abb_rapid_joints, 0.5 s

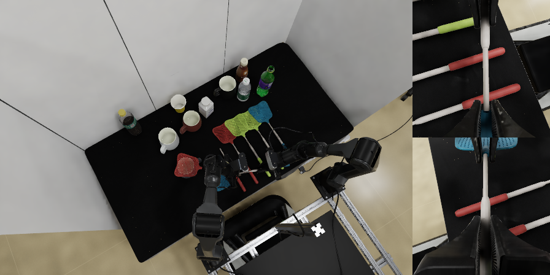R joints 31 89 -23 -73 -39 45, 185 -49 108, 15 80 -59, 94 -30 -17, 8. L joints -34 101 -62 -32 57 92, 216 46 112, -24 -41 -88, -94 32 11, 9. Camera 85 254 1362, 26 -13 -96, -49 -87 -1
T_ROB_R: MoveAbsJ [31.0,89.4,-22.7,-72.7,-39.2,44.9], vmax, fine, tool0;
T_ROB_R: g_MoveTo 8.1;
T_ROB_L: MoveAbsJ [-34.4,100.6,-62.4,-32.1,57.1,92.2], vmax, fine, tool0;
T_ROB_L: g_MoveTo 8.7;

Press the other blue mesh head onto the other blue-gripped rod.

T_ROB_R: MoveAbsJ [31.0,89.6,-22.6,-72.9,-38.8,45.0], vmax, fine, tool0;
T_ROB_R: g_MoveTo 0.0;
T_ROB_L: MoveAbsJ [-45.8,103.5,-71.3,-11.2,61.7,68.8], vmax, fine, tool0;
T_ROB_L: g_MoveTo 0.0;
